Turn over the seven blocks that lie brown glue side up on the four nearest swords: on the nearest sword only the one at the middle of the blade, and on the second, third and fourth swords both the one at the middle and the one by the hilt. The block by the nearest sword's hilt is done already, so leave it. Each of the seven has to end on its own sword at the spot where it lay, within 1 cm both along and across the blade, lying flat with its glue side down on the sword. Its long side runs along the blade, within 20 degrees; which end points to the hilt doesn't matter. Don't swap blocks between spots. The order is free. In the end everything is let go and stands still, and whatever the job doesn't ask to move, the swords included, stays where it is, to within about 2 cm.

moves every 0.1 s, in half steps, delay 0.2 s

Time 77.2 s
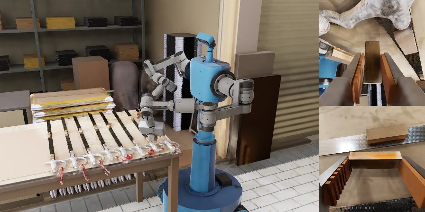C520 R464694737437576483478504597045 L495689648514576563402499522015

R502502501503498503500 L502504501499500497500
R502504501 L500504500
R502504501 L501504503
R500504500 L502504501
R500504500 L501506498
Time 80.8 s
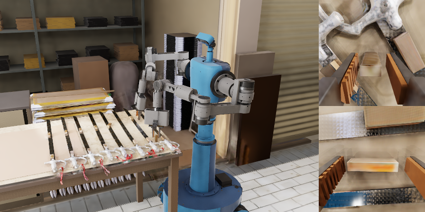C520 R464695737487599497473500596057 L496690650496598482402500522026

R501500498508500473500 L501500503469500508500
R501500498507500475500 L501500504472500507500
R503500497506500477500 L502498505472502507500
R503500499506500479500 L501498504472502507500
R503500499505500481500 L501500504475500506500
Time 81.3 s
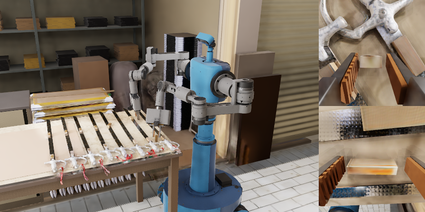C520 R464695737511599503474500596057 L496690651489589456403499522026

R501502496503500486500 L503502503483500505500
R503502497503500491500 L501504503489500502500
R503504499 L500504500494500500500
R503504499 L501504503
R500504500 L500504500
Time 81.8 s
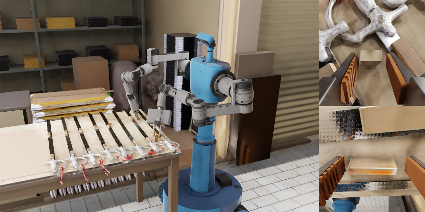C520 R464695737524597507474500596057 L497691651486580442403499523026

L500504500
hold
hold
hold
hold
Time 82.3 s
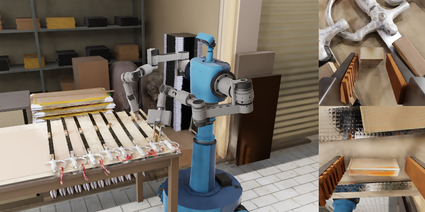C520 R464696737525597507474500596057 L497691651486580441403500523026

R500500500498500499495 L500500500500500500495
R500500500500500500495 L500500500499500502495
R500500500500500500492 L500500500500500500492
R501500498500500500492 L500500500500500500492
R500500500500500500492 L500500500500500500492
R500500500500500500492 L500500500500500500493
R500500500500500500492 L500500500500500500493
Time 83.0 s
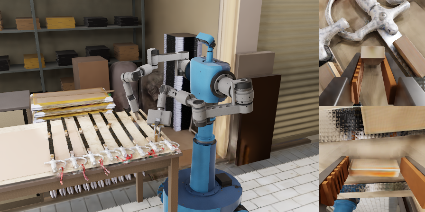C520 R464696737525597506474500596047 L497692651486580441403500523016

R500500500500500500495 L500500500500500500495
R500500500500500500495 L500500500500500500495
R498494499499500502506 L498490499501500503506
R494488498499500504500 L494480498505500504500
R491486495497500508500 L487480495507498505500
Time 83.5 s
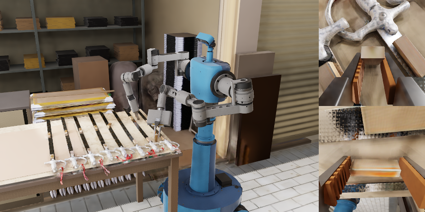C520 R464696737524597507473500596045 L497691652486580441403499523015

R489486494496500511500 L483480494509498505500
R487488495495498513500 L483482494512498507500
R483490494495498513500 L482484491512496509500
R484492492496500516500 L478488490514496509500
R484492492496500518500 L476492491514498509500
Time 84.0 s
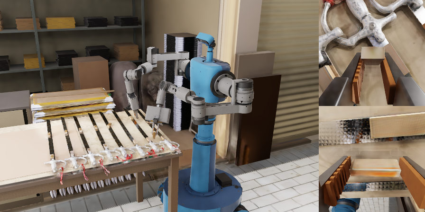C520 R462693735516599504472501596045 L493686651482583448403493521015

R482492491494498517500 L476494491516496510500
R482494491494498517500 L476496491516496510500
R482496491494498517500 L474498489516496508500
R480498491494498517500 L474500489516496508500
R480498491496498518500 L474500490516496508500
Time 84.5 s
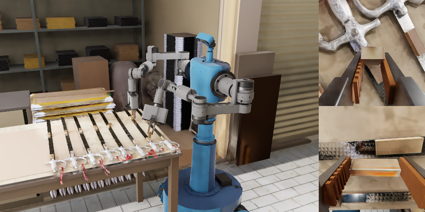C520 R458691732501600499471501596045 L487685648476588459403482516015

R482500491495500519500 L476500491518496509500
R482500491493500519500 L476500491518494509500
R482502491494498517500 L474500489516494508500
R482502491496498518500 L474500490516496508500
R482502491496498518500 L476500491517496506500
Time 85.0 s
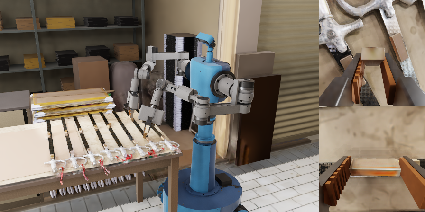C520 R452691730483598493470501595045 L480685646471592473404472509015

R482502491493498519500 L476500489519496507500
R484504490493498519500 L474500489519496507500
R482504491494498517500 L474500490517494506500
R482504491494498517500 L476500491517494506500
R482502491496498518500 L476500491518496504500
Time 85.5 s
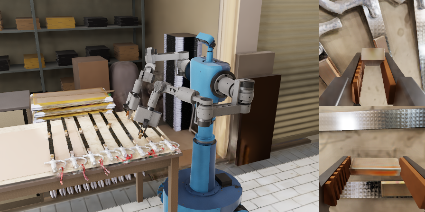C520 R448691727467594488468501595045 L473685644466593487406465500015

R484502490496498518500 L474502489518496504500
R484504490494500517500 L476502491519496505500
R484504492494500517500 L476502491519494505500
R486502493495498515500 L476504491518494504500
R488502491495498515500 L476504491518496504500
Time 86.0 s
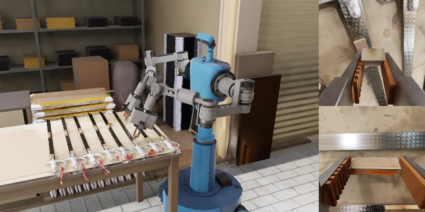C520 R443692725452586483467501594045 L467685642461592501408462490015

R488502493497498514500 L476506489518496504500
R489504494498498512500 L476508489518496504500
R491502495497500509500 L476508491518496502500
R493502495497500508500 L476506491518496502500
R493502495498500506500 L477506494518496502500
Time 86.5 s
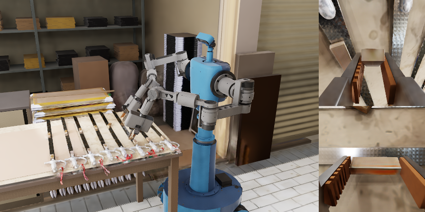C520 R440692723442579479465500594045 L460686640458589515410461480016

R494502498498500506500 L479508492516496502500
L487506495510496502500
R499500497 L487504495510498502500
R497500497499500502500 L484504496513498500500
L487504495511496500500
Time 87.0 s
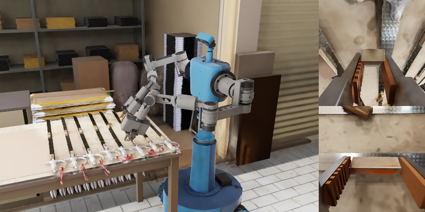C520 R438693722439576478465499594045 L455688637455586525412462472016

R498500499499500504500 L488504498508498501500
L487504495508498501500
R498500499 L490502498508498501500
R497500497499500502500 L492502499508500501500
R496500499499498504500 L491502497506500500500
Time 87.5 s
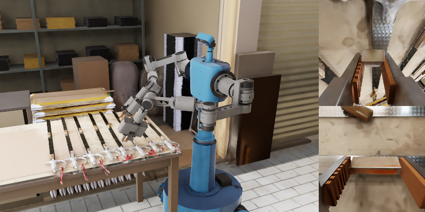C520 R438693722437574477465499594045 L452689636454583532412465467015

L494502498
R498502499 L496502501504498499500
R497500497499500504500 L494502498506498500500
L494502498
R498502499499500504500 L494502500504500499500
